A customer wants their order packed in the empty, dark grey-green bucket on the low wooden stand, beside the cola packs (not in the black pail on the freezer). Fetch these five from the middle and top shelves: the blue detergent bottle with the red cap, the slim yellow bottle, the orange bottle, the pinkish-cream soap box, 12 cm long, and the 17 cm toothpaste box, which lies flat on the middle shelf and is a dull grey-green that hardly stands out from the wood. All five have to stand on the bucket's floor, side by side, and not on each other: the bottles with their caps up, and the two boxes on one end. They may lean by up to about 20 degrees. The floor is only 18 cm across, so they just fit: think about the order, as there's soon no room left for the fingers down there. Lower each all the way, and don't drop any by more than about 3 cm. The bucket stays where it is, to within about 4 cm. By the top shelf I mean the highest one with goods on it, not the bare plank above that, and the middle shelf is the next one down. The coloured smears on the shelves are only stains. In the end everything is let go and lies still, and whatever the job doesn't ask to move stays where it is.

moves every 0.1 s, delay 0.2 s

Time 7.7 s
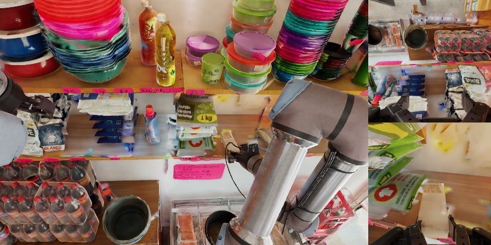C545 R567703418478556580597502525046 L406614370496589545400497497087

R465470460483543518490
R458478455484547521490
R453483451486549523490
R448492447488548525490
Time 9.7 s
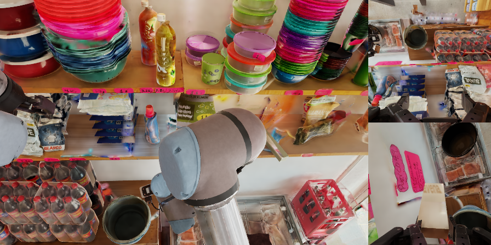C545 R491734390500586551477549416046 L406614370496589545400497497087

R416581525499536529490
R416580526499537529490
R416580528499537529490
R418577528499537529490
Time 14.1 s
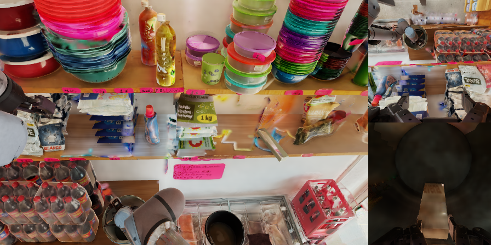C545 R433836408486584553404500473046 L406614370496589545400497497087

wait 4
R499499500501500501514
R499499500501500501512
R499499500501500501512
R500499500500500500512
R500500500500500500512
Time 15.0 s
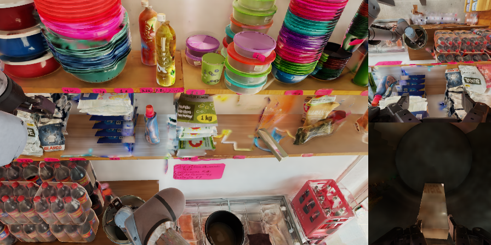C545 R433836408485583554404500473046 L406614370496589545400497497087

hold
hold
hold
R501485495500500500508
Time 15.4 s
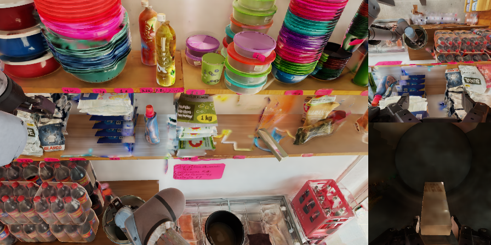C545 R432836409485583554404500473058 L406614370496589545400497497087

R502469490500500500508
R503442484500500500508
R503419480501500500508
R505403476
R506393474
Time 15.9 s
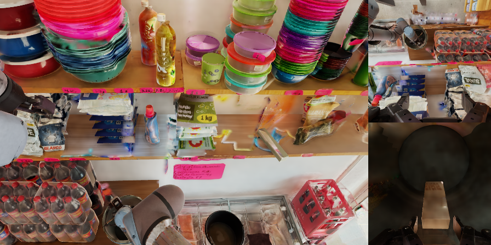C545 R433828406485583553404500473066 L406614370496589545400497497087

R517390475501495497500
R528390476501490495500
R546396479501481490500
R561401482501474486500
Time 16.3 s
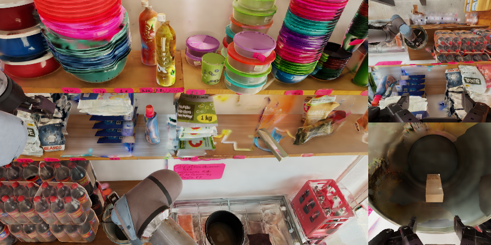C545 R436803400486583553404502472066 L406614370496589545400497497087

R576410486502467482500
R586417488502463480500
R594424491503460479500
R599429492503458478500
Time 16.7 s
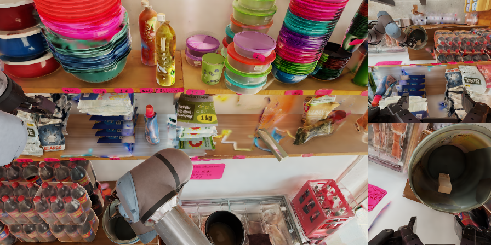C545 R451780396484585551414513451066 L406614370496589545400497497087

R602433493503457477500
R604437494504456477500
R606439495504456477500
R607441496505456477500
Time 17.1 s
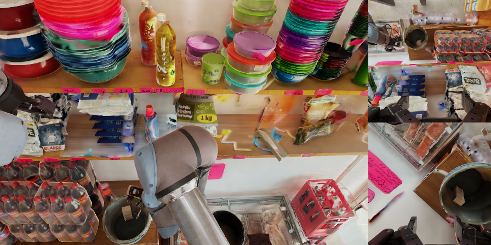C545 R475764395483587547440529425066 L406614370496589545400497497087

R608443496506456477500
R609445497506456477500
R609446497507457477500
R609447498507457477500
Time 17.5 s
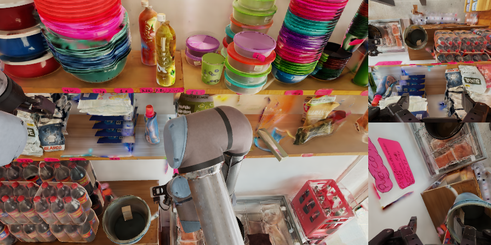C545 R502750395483588545478541411066 L406614370496589545400497497087

R609449500508457477500
R608450501509458477500
R607452502510458477500
R607453503511459477500
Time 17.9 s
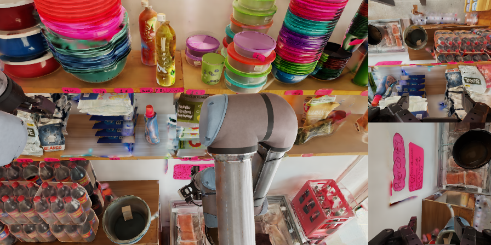C545 R528738396484588544518547413066 L406614370496589545400497497087

R606454505512460477500
R606455506513460477500
R605456506514461476500
R605457506516461476500
